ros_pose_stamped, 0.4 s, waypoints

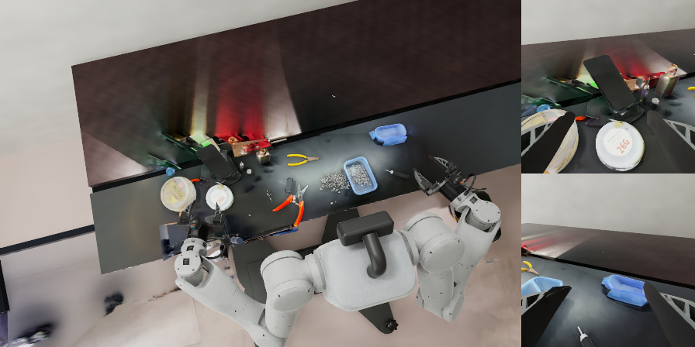R 255 -413 162, 90 34 -26, 35 -94 -2, 82. L 307 389 181, 83 -28 -47, -31 -95 2, 82. Camera 47 249 1413, 25 -6 -97, -25 -97 0
right_pose: {position: {x: 0.2547, y: -0.4127, z: 0.1616}, orientation: {x: -0.783, y: -0.135, z: -0.597, w: 0.113}}
right_gripper: {position: 0.0822}
left_pose: {position: {x: 0.3072, y: 0.3892, z: 0.1812}, orientation: {x: 0.848, y: -0.129, z: 0.506, w: 0.090}}
left_gripper: {position: 0.0822}

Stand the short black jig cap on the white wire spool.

left_pose: {position: {x: 0.4110, y: 0.3653, z: 0.1874}, orientation: {x: 0.821, y: 0.049, z: 0.561, w: 0.088}}
